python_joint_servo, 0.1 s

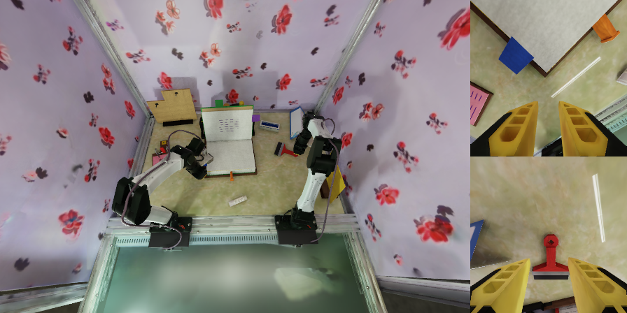R joints -11 122 97 -65 -1 102, 403 -380 65, 1 1 -100, -92 39 0, 52. L joints -28 82 58 -56 3 14, 234 168 113, 13 -13 -98, -67 -74 1, 26. Camera -167 -2 963, 50 -1 -86, -2 -100 0
right.servo_j([-0.187, 2.127, 1.700, -1.132, -0.011, 1.779])
right.gripper.move(0.052)
left.servo_j([-0.491, 1.423, 1.009, -0.983, 0.055, 0.239])
left.gripper.move(0.026)

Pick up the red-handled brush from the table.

right.servo_j([-0.185, 2.128, 1.698, -1.140, 0.003, 1.779])
right.gripper.move(0.053)
